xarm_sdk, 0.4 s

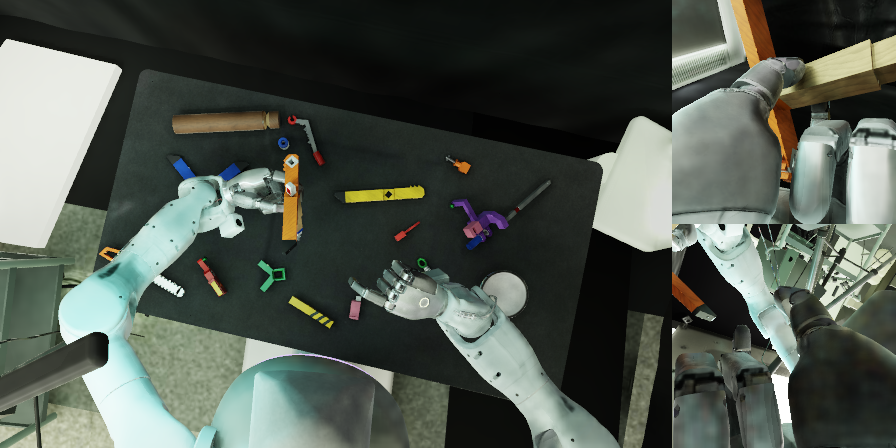R 316 -43 245, 19 88 -43, -31 -36 -88, 37, tips -51 -73 200, -48 -118 200, -27 -79 96, -7 -82 91, 12 -87 82. L 451 113 227, -37 -84 40, 69 -53 -50, 15, tips -46 84 191, -49 112 194, -26 78 96, -7 82 92, 11 86 82. Camera 381 10 1287, 4 1 -100, 16 -99 0
right.set_servo_cartesian([315.7, -42.7, 244.7, -115.9, 11.8, -17.6])
right.set_gripper_position(329)
right.move_thumb(-51.2, -73.3, 199.6)
right.move_index(-48.0, -118.2, 199.7)
right.move_middle(-27.1, -78.7, 96.0)
right.move_ring(-6.6, -81.7, 91.4)
right.move_little(12.3, -87.0, 82.0)
left.set_servo_cartesian([451.5, 112.8, 227.1, -51.3, 50.6, -171.9])
left.set_gripper_position(132)
left.move_thumb(-45.8, 83.8, 191.3)
left.move_index(-49.4, 111.8, 194.1)
left.move_middle(-26.3, 78.4, 96.5)
left.move_ring(-7.0, 81.6, 91.7)
left.move_little(11.3, 86.2, 82.2)

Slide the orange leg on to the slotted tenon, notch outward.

right.set_servo_cartesian([315.8, -42.7, 244.7, -115.9, 11.8, -17.5])
right.set_gripper_position(351)
right.move_thumb(-51.1, -73.5, 199.6)
right.move_index(-48.0, -118.1, 199.6)
left.set_servo_cartesian([461.3, 119.9, 223.8, -44.0, 45.5, -160.7])
left.set_gripper_position(0)
left.move_thumb(-46.0, 83.4, 191.5)
left.move_index(-49.3, 111.5, 194.0)
left.move_ring(-7.0, 81.6, 91.8)
